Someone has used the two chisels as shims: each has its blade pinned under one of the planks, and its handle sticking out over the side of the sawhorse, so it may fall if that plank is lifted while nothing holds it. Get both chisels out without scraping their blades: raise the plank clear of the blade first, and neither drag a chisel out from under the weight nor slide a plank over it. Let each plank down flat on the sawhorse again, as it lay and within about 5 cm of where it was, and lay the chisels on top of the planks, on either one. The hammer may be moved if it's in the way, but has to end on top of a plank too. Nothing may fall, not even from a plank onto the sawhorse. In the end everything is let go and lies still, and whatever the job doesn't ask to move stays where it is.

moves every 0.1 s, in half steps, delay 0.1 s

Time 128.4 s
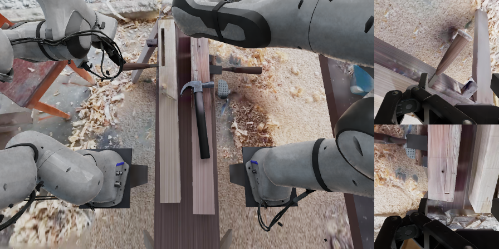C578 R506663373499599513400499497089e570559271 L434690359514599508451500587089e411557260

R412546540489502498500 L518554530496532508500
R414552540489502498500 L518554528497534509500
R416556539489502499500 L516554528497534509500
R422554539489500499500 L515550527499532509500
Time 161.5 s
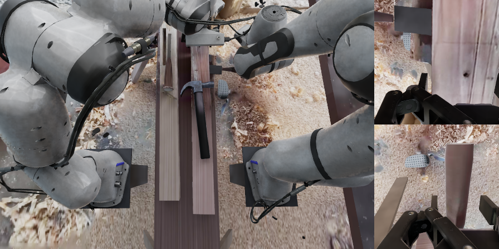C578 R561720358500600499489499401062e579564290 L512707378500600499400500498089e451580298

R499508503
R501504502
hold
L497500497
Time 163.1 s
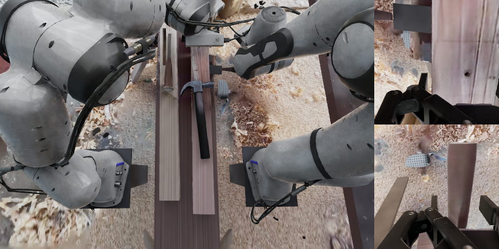C578 R561721358500600499489499401062e579565291 L512708379500600501400500499089e452580298

R500500500500500500460 L499496498499500498460
R500500500500500500460 L499496498500500500460
R500500500500500500460 L499496498500500500460
R500500500500500500462 L497496499500500500460
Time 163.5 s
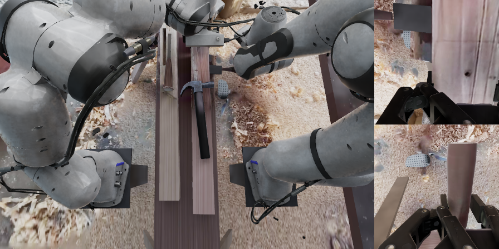C578 R561721358500600500489500401035e579565291 L512708379500600501400500499072e452580298

R499500498499500498469 L497496499500500500460
R499500498499500498469 L497496499500500500460
R499500498500500500469 L497496499
L497496499
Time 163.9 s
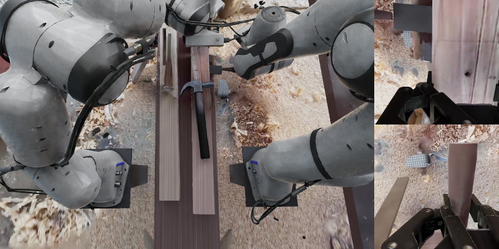C578 R561721358500600500489500401031e579565291 L512708379500600501400500499072e452580298

L497496499
L499496498
L499496498
L501472504502500499490
L505454509
L505450509504500499490
L505434509
L505422509508500497490
L507414508508500497490
L508406510509500497490
L507402508509500497490
L507400508510500499490
R499498498 L509400508512500498490
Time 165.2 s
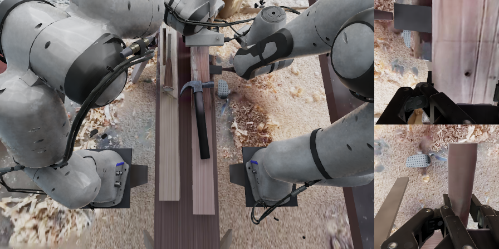C578 R561721358500600500489500401031e579565291 L512706379500600502400500499072e451579297

L509400508512500498490
L507402508510500499490
R501496502 L508408510509500497490
R501496502 L506414511508500497490
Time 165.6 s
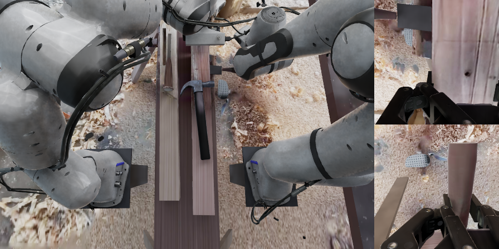C578 R561721358500600499489499401031e579565291 L512703378500600504400500499072e450577295

R501496502 L506420511508500497490
R501496502 L508422510508500497490
R501496504 L508424510508500497490
R503496503 L508424512508500497490
R503496503 L508424512508500497490
R503496503 L508424512508500497490
R501496502 L508424512508500497490
R501496502 L508424512508500497490
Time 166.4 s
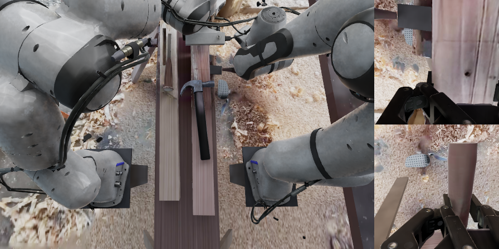C578 R561721358500600499489499401031e579565291 L512702378500600505400500499072e449576294

R501496502 L506428513508500497490
R501496502 L504438513506498498490
R501496502 L501456516
R517494501 L500474519
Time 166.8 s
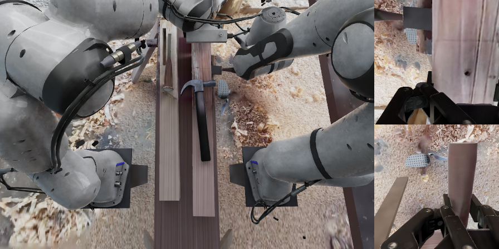C578 R561721358500600499489499401031e579565291 L513695377500600506400500500072e448573292

R534490499 L499486522
R562490496 L501488523
R584490493 L501488523
R571490491 L501488523
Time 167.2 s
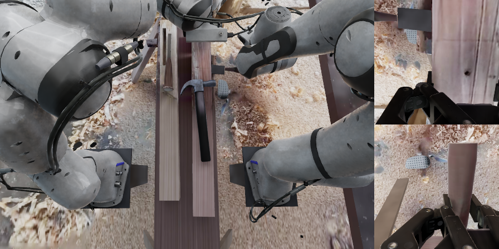C578 R566721358499600499489499401031e581565291 L513694377500600506400500500072e447573291

R576490489 L501488523
R578490488 L501488523
R562490490 L501488523
R562476490501488497490 L501488523
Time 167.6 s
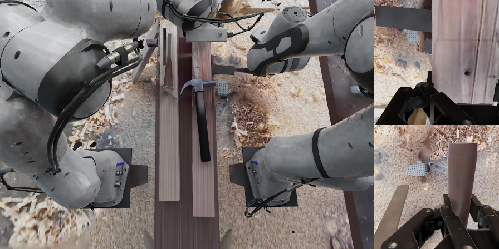C578 R578720357499600499489499401031e584564289 L513694377500600506400500500072e447573291

R558464491501478497490 L501488523
R542444492501464497490 L501488523
R528430490501456497490 L501488523
R511420490499448498490 L500502519
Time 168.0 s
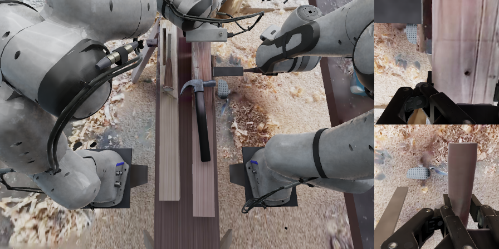C578 R585717357499600500501500400031e585562285 L513694377500600506400500500072e447573291

R502416487499446498490 L499514517499498498490
R500416487497444499490 L499528515
R499418485497446499490 L499540511497498499490
R502418487497446499490 L501552508496498499490
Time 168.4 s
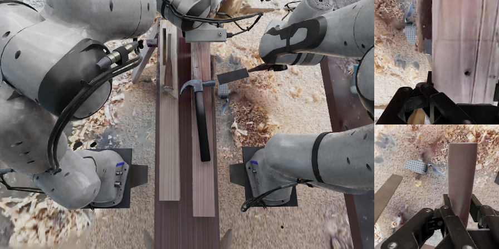C578 R586707357499600500528500404031e582559276 L512695377500600506400500499072e448573291

R501420489499446498490 L504560505
R499418490499444498490 L507562502493500498490
R497418491498444501490 L509560497493500498490
R496418493498446501490 L513552496492502496490
